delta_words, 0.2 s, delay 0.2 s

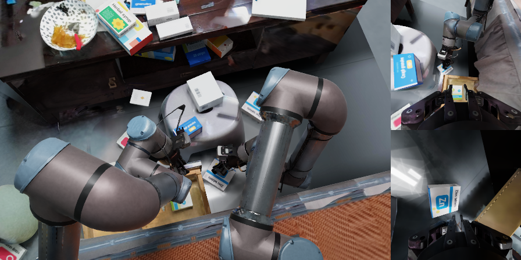R 83 1592 358, -61 77 -17, -41 -49 -77, 14. L -41 1324 303, 37 91 -16, 26 -27 -93, 32. Camera 1695, 0 95 32, 100 0 0

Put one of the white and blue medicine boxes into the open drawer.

R left 16 down 25 away 11 tipaway 3 cw 4 tipleft 2 L tipaway 0 close 1
